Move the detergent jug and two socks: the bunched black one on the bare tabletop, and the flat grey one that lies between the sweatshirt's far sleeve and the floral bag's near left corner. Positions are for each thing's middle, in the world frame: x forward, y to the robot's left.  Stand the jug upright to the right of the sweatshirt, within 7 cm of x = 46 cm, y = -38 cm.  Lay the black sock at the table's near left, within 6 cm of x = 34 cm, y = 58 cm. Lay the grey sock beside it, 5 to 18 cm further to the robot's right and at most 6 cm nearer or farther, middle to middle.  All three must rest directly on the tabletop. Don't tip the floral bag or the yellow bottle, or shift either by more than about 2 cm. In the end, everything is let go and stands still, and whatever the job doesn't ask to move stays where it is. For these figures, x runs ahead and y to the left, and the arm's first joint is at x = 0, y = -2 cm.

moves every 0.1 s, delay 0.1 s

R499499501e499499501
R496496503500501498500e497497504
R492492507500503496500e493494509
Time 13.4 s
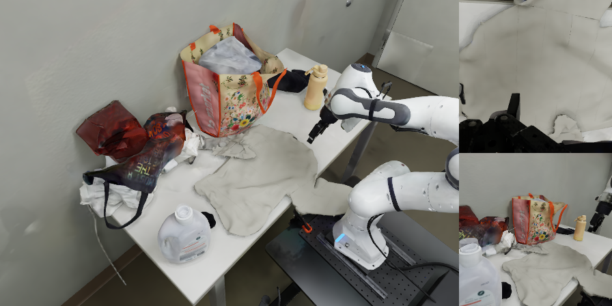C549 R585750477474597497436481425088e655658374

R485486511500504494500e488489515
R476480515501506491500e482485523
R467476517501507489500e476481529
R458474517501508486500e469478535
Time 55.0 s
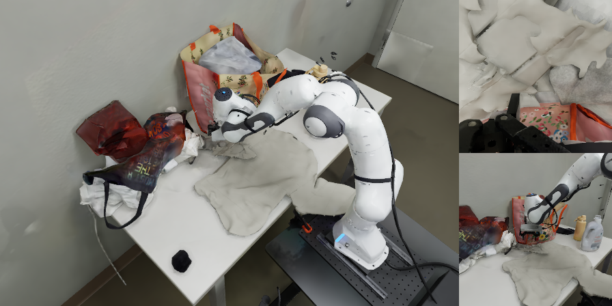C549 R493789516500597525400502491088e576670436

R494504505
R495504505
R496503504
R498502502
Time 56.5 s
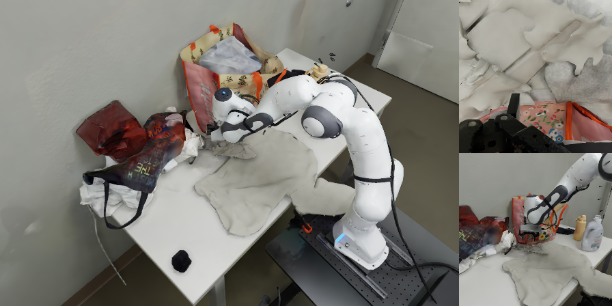C549 R491790517498597526400500490088e576671437

R501499499500500500460
R502509508500500500460
R504517516500500500460
R504519518500500500460
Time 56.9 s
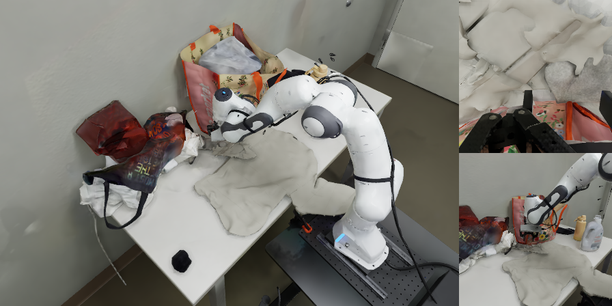C549 R492791518498597526400500490061e575672437

R502524517500500500469
R499525514500500500479
R497524510500500500488
R496519508
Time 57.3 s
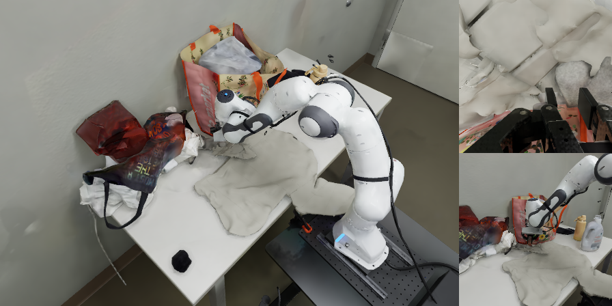C549 R494796521498597525400501490027e574674440

R495516507
R496514506
R496513506
R497513505
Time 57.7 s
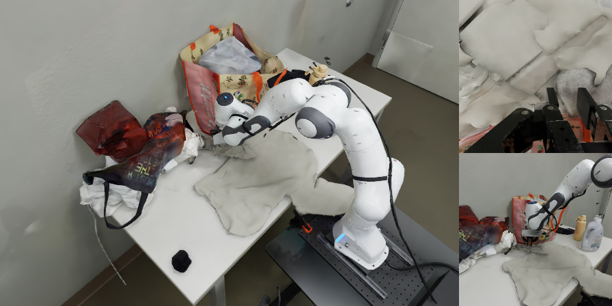C549 R493801521498597525401501490026e573677441

R497513506
R497513506
R497511506
R498508505
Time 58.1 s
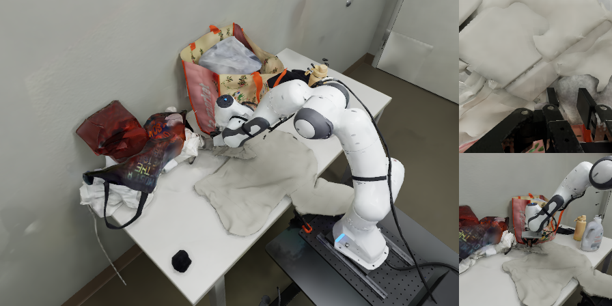C549 R493804521498597525401501490026e572678442

R498506505
R498506505
R498506505
R498506505
R498506505
R499506504
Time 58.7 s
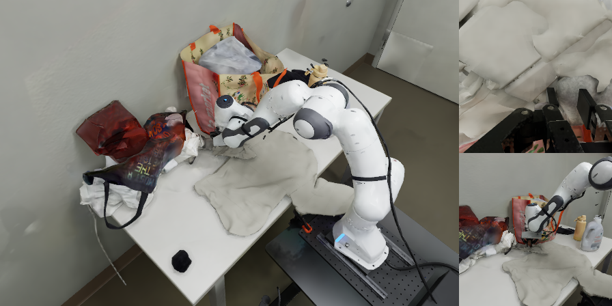C549 R493804522498597525401501490026e572679442

R499506504
R500506503
R500506502
R501505502
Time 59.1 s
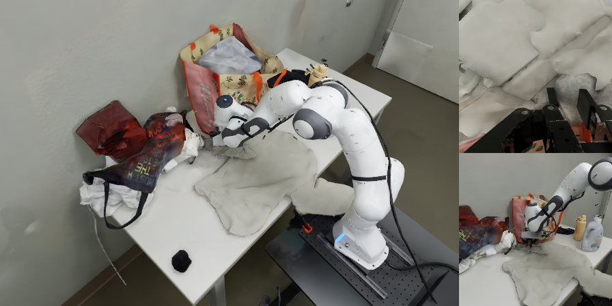C549 R492804522498597525401500490026e571679442

R501505502
R501506502
R501506501
R501506501
R501506501
R501505501
R501505501
R501505501501500500474
R501505501501500500474
R502505501501500500476
R502505501500501500486
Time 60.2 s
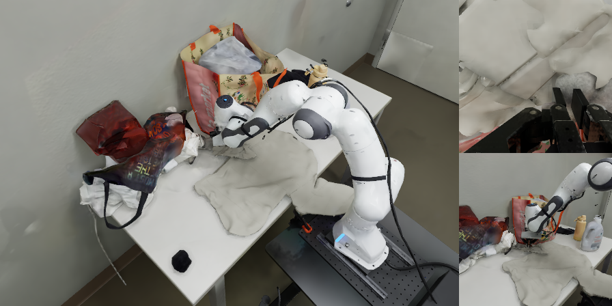C549 R492804523497597525401500490012e571679443

R502504501500500500490
R502504501500500500490
R502496498500500500490
R502488496
R503481490
R504473484
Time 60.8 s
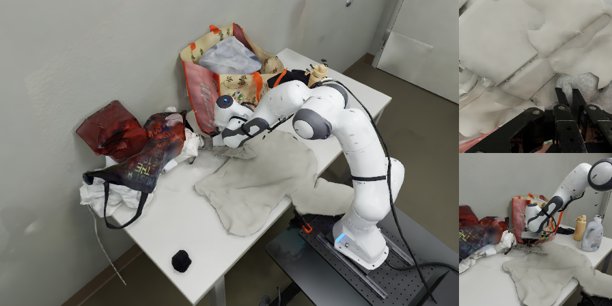C549 R492804523497597525401500490010e571679442

R504474484
R506477485
R508481486
R509484486
